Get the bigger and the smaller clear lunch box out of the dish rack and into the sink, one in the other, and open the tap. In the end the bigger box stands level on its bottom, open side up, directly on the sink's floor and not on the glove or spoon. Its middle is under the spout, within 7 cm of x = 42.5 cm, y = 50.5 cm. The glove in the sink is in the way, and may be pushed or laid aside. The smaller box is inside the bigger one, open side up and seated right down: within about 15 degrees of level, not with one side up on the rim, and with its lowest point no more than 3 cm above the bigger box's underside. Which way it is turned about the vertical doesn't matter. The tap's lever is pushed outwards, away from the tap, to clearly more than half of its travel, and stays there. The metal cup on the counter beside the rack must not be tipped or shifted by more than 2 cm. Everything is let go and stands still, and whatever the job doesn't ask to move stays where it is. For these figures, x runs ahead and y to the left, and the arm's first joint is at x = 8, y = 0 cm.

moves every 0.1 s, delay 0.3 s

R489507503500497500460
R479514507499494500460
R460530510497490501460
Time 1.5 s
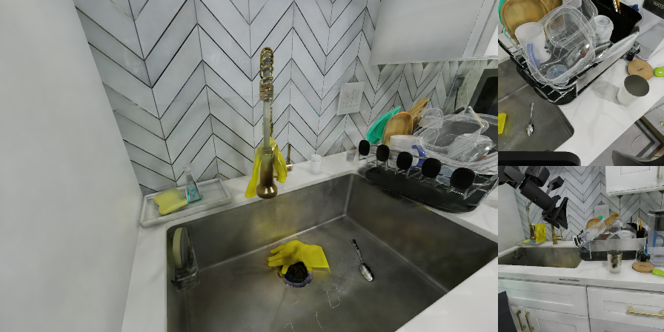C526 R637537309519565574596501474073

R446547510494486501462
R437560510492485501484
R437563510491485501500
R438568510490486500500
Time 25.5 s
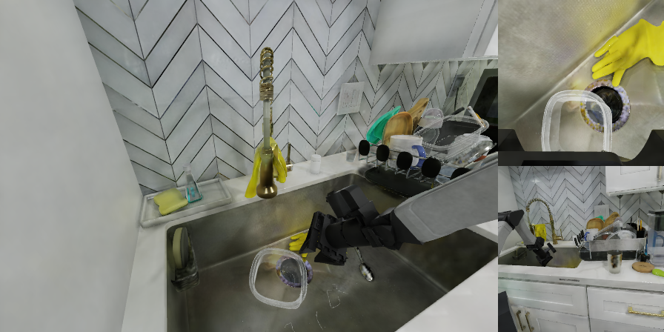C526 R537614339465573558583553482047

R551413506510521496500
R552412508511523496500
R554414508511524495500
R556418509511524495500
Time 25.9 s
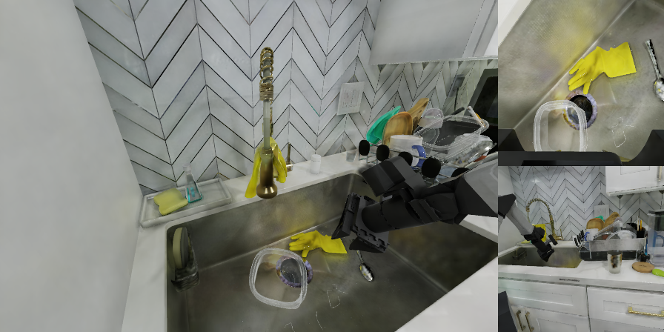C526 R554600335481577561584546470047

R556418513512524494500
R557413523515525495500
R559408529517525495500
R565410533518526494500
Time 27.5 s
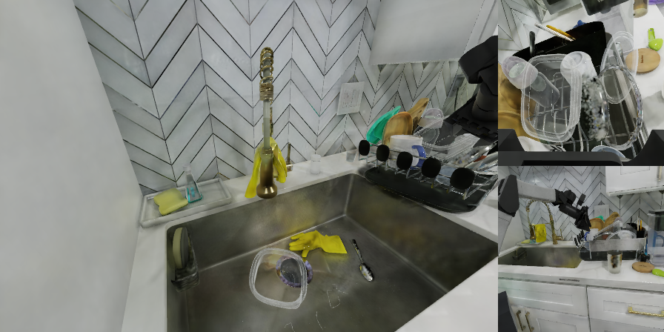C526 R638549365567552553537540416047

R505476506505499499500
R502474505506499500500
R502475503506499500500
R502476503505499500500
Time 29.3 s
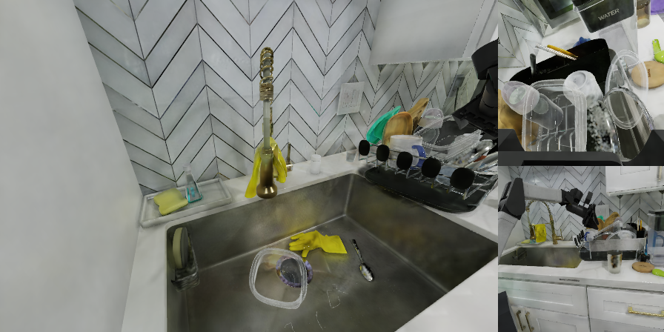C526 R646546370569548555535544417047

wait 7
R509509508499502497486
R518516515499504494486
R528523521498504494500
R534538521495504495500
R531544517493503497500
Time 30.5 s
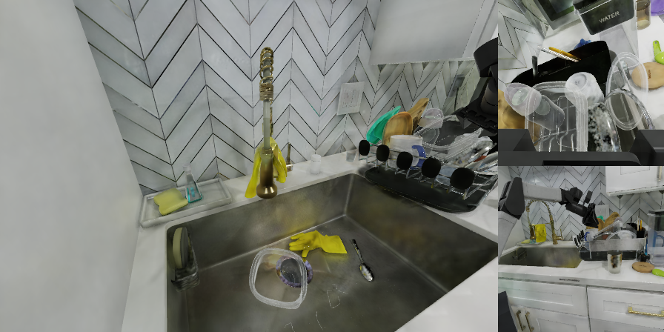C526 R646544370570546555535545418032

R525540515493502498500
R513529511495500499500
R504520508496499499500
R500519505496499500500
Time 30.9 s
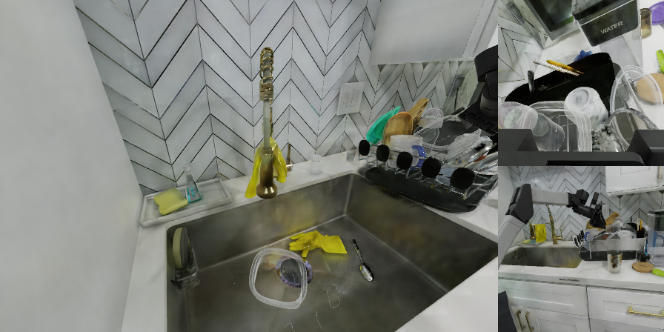C526 R656548376574543553533545417033

R500520505496499500500
R500524504495499500500
R500526504495499500500
R500523503496499500500
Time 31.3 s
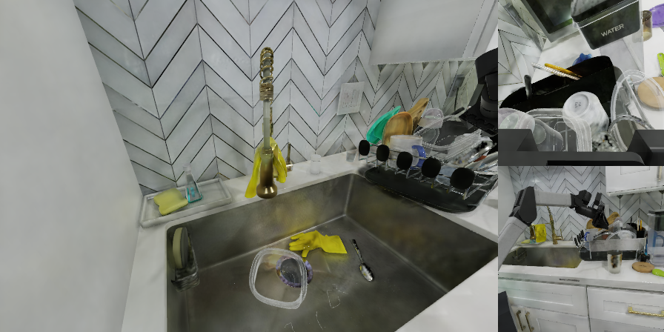C526 R658548377574542552533545417033

R499515502
R499507500
R500505500
R499505499
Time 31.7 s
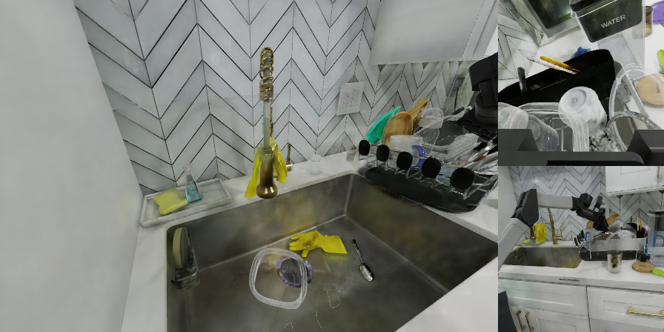C526 R658552378574543552534542416033

R499505499
R499506499
R500505499
R500503499
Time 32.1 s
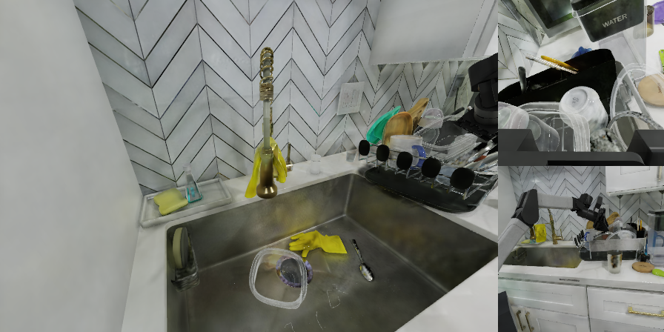C526 R658552379574543552534542416033

R500503499
R500503499
R500502499
R499502499
R500502499
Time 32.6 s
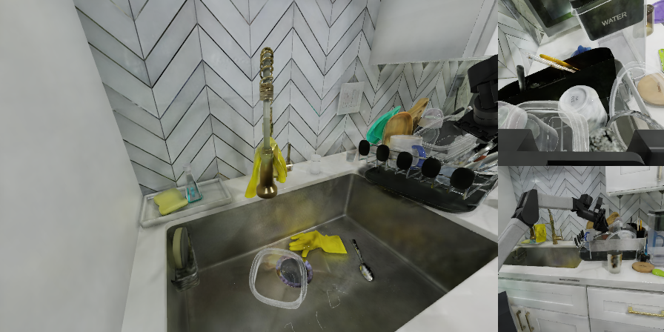C526 R658553379574543552534542416033

hold
R500502499
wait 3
R500501499499500500467
R500501499499500500467
R500496501501500500483
R500495502501500500491
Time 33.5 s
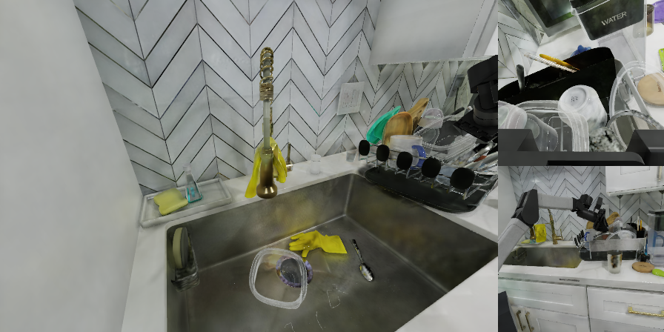C526 R658554378574544551534541416025

R500495502501500500491
R500495502501500500491
R500485499502500500491
R499475497503500500491
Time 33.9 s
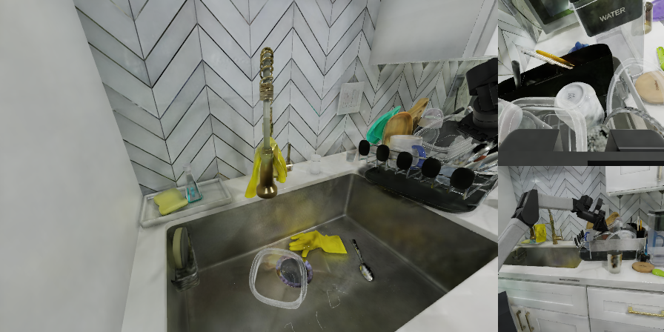C526 R658555378574545551534540415010

R496453489506500499491
R493431482509500499491
R487414470510499499491
R482400461512499499491
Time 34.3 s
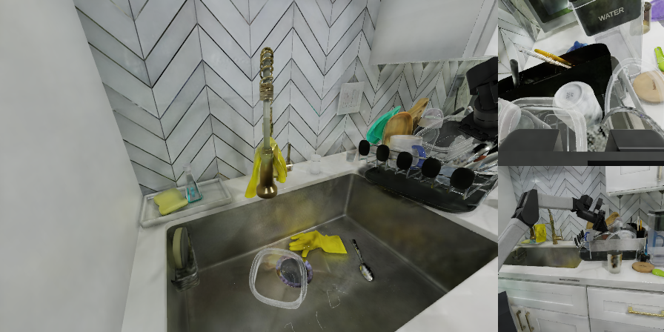C526 R658555377573546550534539414010

R468408456509495500491
R456426456505490501491
R440454459499483503491
R429475461494477504491
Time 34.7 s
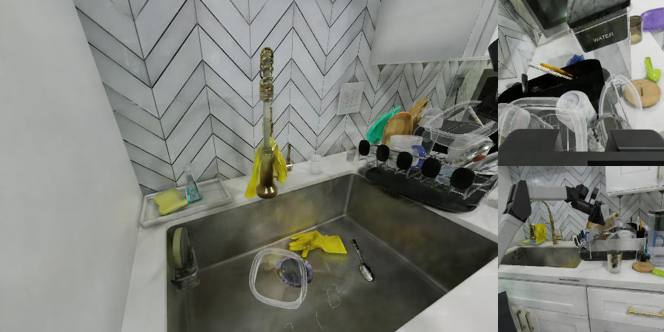C526 R655539368573546551535539415010

R423492461491473505491
R420499460491471506491
R422507458491471506491
R424513457491472506491
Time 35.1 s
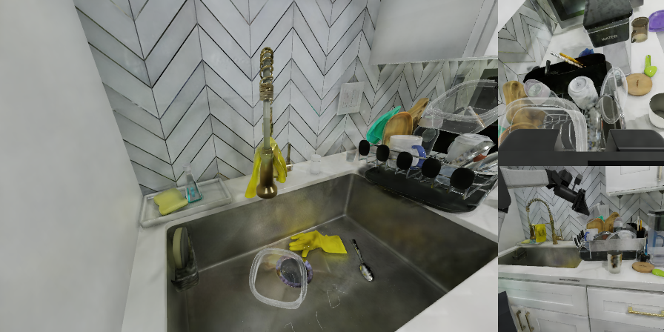C526 R637528355562551560548536420010

R425524459491473506491
R426532463490474507491
R429542471490476506491
R432547477492478506491
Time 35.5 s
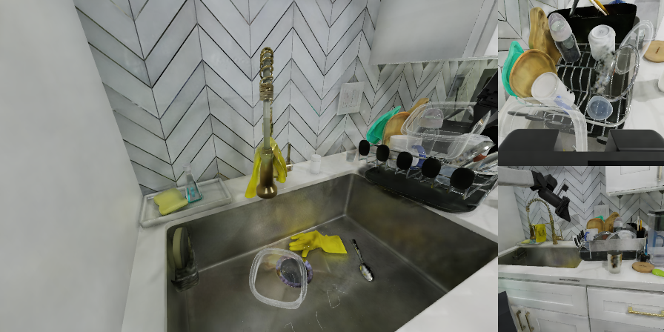C526 R612535343539564566568528433010

R437554485493480506491
R441561490492482505491
R446569496491484504491
R449576496490485503491
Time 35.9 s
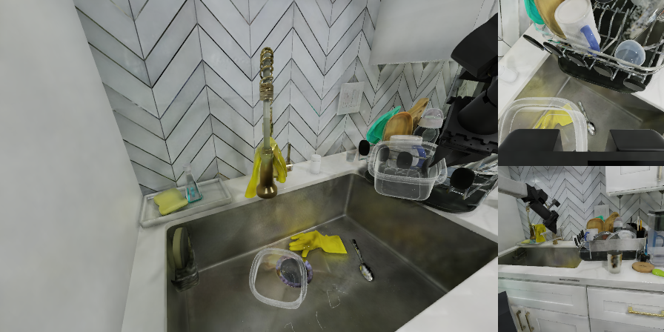C526 R586555335516575564584524451010

R450575496491485504491
R450571497492485504491
R447567498493485504491
R445564499494486504491
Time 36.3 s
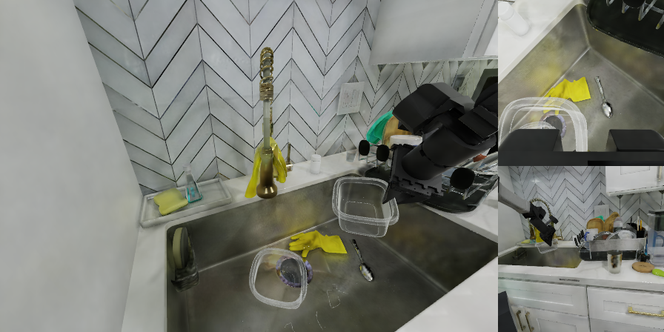C526 R571576336504580560589524462010

R439552503497489504491
R433537511501492505491
R434518516505495506491
R439508517506499506491
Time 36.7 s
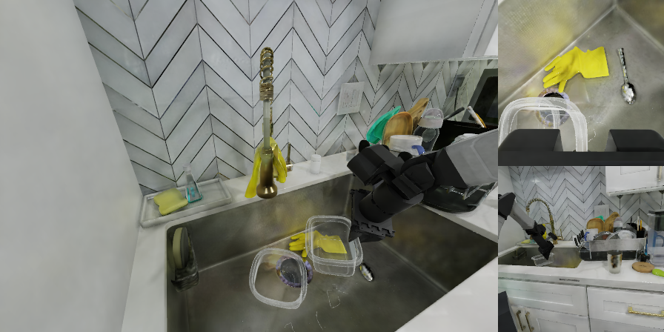C526 R556603334495587550594521472010

R454500515505501505491
R466497514505503504491
R482494511504503503491
R490492510504504502491
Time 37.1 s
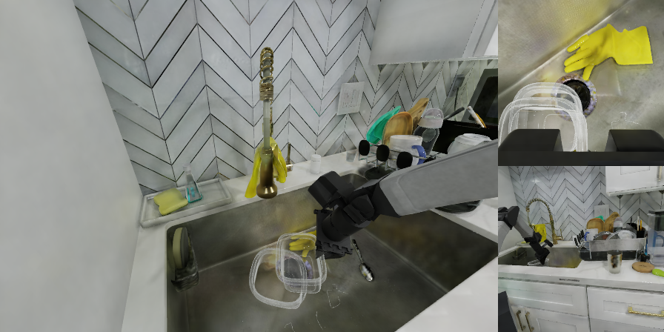C526 R537616336489587548595523481010

R494491509504503502491
R494491509504503502491
R494491508504502502491
R494491508504502502491
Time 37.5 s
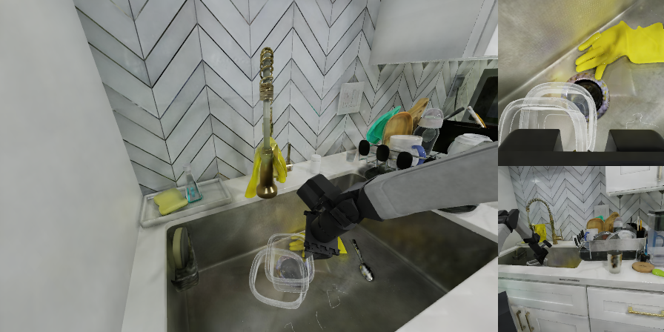C526 R532617337488586549595525480010

R494491508503502501491
R494492506503501501491
R496495503
R499501498
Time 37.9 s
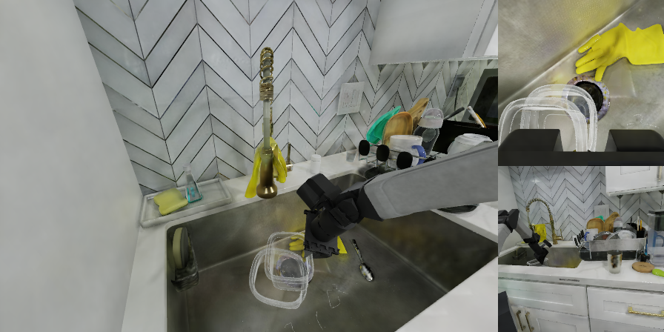C526 R532616338488586550594525479010

R500501498
R501501498
R501501499
R501501499
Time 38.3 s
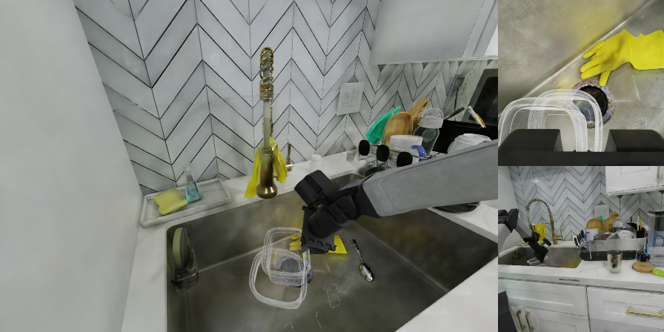C526 R531614340488584552594527479010

R501501499
R501501499
R501501499
R501501499
R501501499
R502520497497501497491
R502539495495501495491
R497549499495503494491
R493549502496503494491
R486527511500504498491
R481506519505504501491
R484502518506503502491
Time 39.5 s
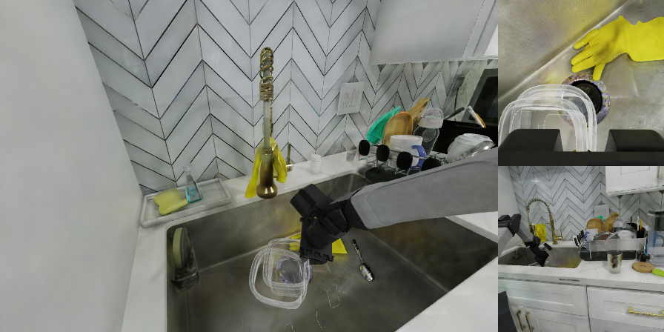C526 R531626338493587548595520477010

R490509513504502502491
R495520507
R497527504501501500491
R497522505
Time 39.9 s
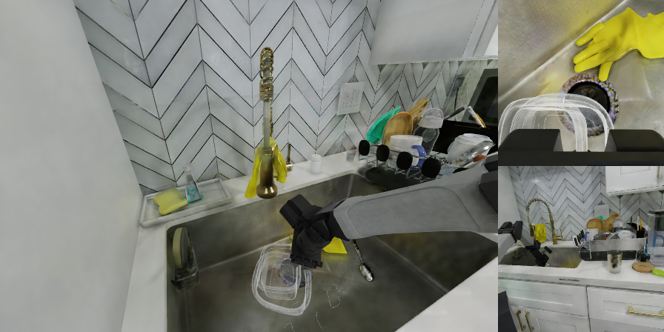C526 R527632341494586550595521475010

R495514507502501502491
R494504508503501502491
R496503505
R498502503
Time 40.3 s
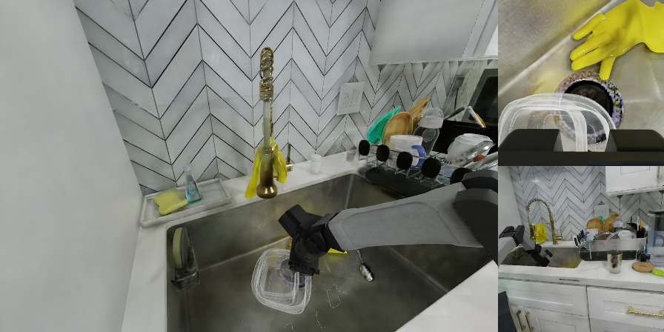C526 R526640342495586551594521474010

R498502503
R498502502
R498502503
R498502502
hold
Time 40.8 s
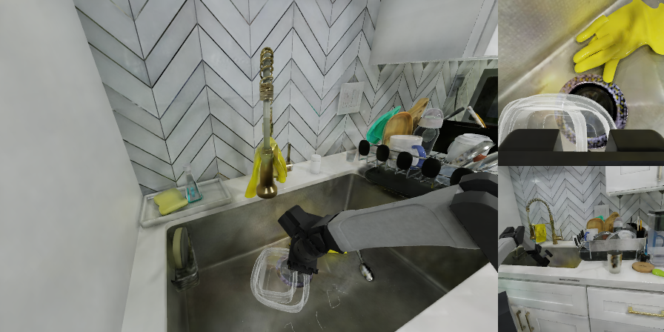C526 R526640343494585552594522474010

hold
hold
hold
R500500499499500500522
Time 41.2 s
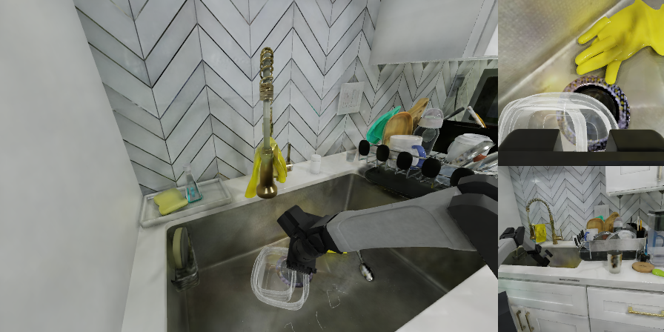C526 R525640344494585553594523474010

R501500499499500500522
R501500499499500500519
hold
hold
hold
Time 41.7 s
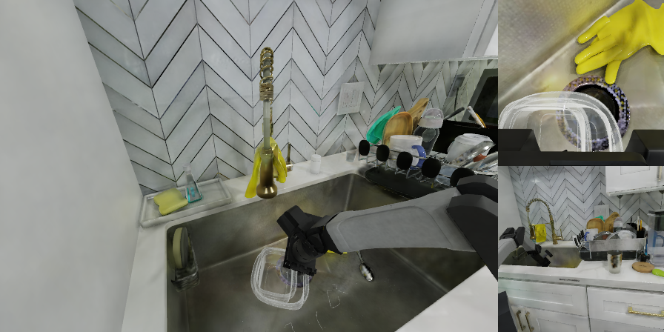C526 R525641344494585552594522474032

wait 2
R496487504502500502500
R492476508504500503500
R492467506504500504500
R491458504505500504500
R487428506508499507500
R483400509512499510500
R491387507514499510500
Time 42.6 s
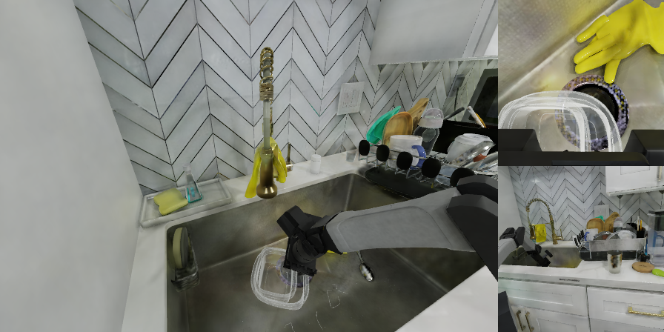C526 R525640343495585552594522474030

R504386502514499509500
R527418497513494501500
R545453496514489493500
R551471502517483487500
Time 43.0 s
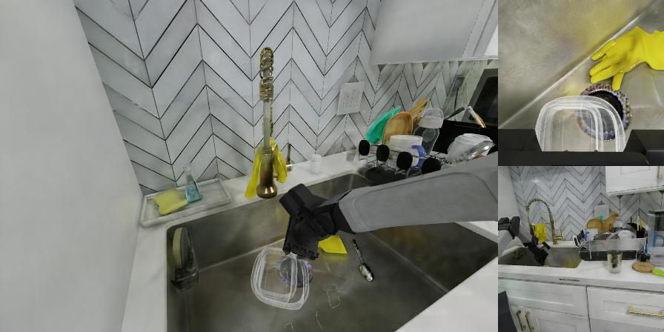C526 R523618344489580559592530477030

R553474508520481483500
R545462515524478484500
R535448519527476485500
R528444524529475487500
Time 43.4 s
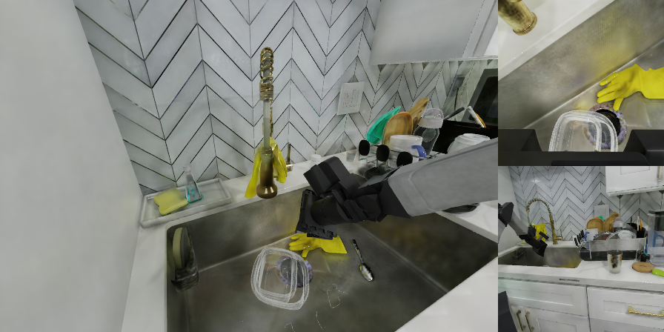C526 R531601345482568571594533492030

R525447526530476487500
R520457533529479488500
R515465539529481489500
R503468550530486494500
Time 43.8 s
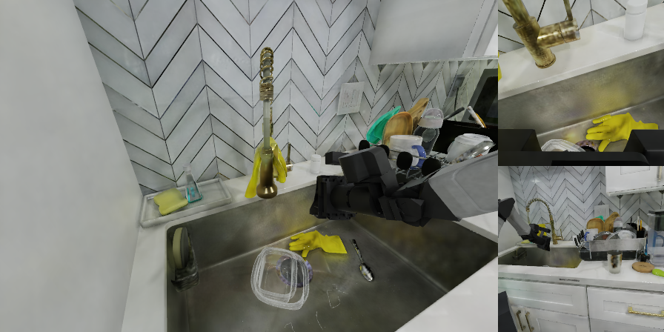C526 R541588354472546584595522520030

R494478559528491498500
R489479557525495501500
R488471551523497503500
R492466539519499504500
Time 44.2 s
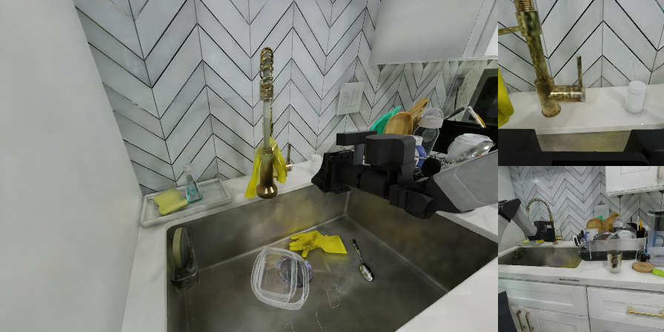C526 R543573371460515591592508539030

R496464529516500504500
R501476517510500502500
R504489509505501500500
R506499504
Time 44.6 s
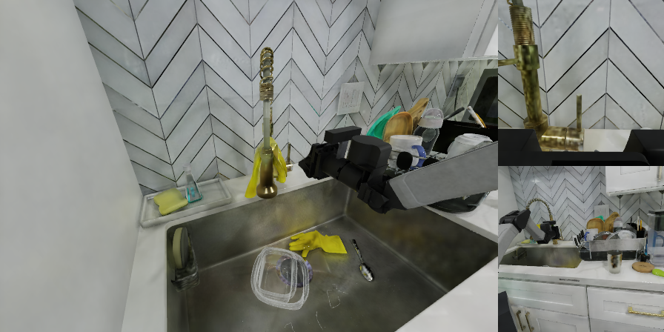C526 R538566387457492590590504543030

R507501504
R507500504
R507499503
R506498503
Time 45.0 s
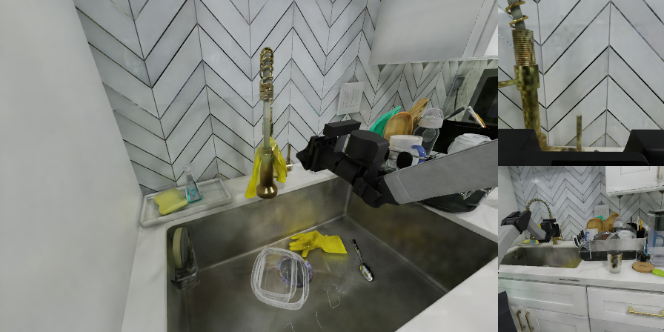C526 R537562389457486589590504543030

R504498502
hold
hold
hold
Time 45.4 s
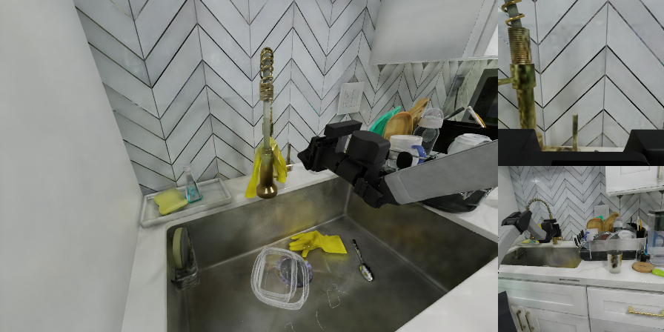C526 R539562390458486590590502543030

hold
R494499510500499500520
R489499520501499500520
R484500529500499500509
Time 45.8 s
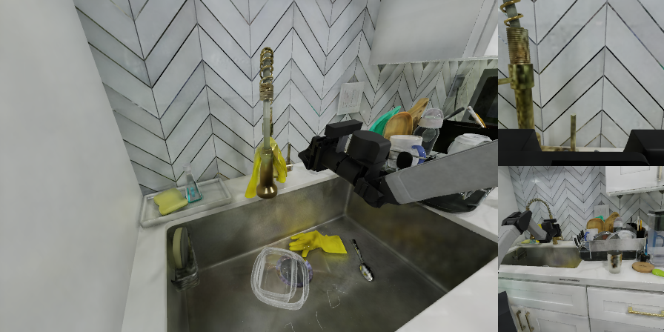C526 R539562390458486590591502542030

R483503532
R490504530500501500500
R498502527
R510502519501503500500
